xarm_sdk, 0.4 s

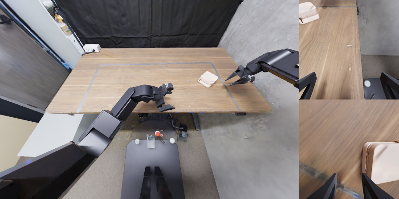R 588 -491 91, 5 33 -94, 72 64 26, 38. L 455 -99 88, 2 -88 -47, -100 -3 0, 99. Base. Camera 220 26 507, 50 0 -87, 0 -100 0
right.set_servo_cartesian([588.4, -490.5, 90.8, 164.5, -11.5, 134.8])
right.set_gripper_position(322)
left.set_servo_cartesian([455.2, -99.3, 88.4, 179.7, -61.9, -88.2])
left.set_gripper_position(840)
base.move(0.0, 0.0, 0.0)

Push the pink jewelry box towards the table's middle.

right.set_servo_cartesian([588.4, -490.6, 90.9, 164.5, -11.5, 134.6])
right.set_gripper_position(324)
left.set_servo_cartesian([455.3, -99.2, 88.5, 179.8, -61.8, -88.1])
base.move(20.0, 0.1, 0.0)
